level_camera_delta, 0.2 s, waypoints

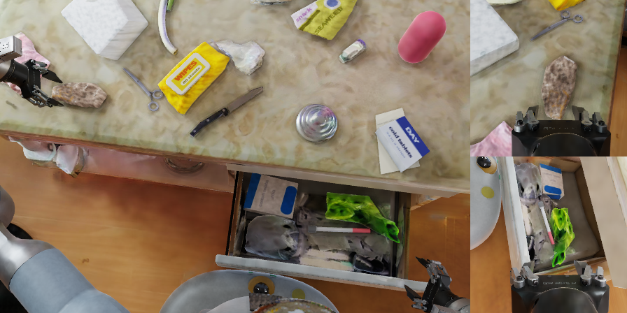R 422 1190 44, -17 86 48, 30 -41 86, 74. L -436 1121 477, 37 93 5, 15 -1 -99, 62. Camera 1529, 0 96 27, 100 0 0

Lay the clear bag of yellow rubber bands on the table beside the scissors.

R500500500500500500501 L500499501500500500502
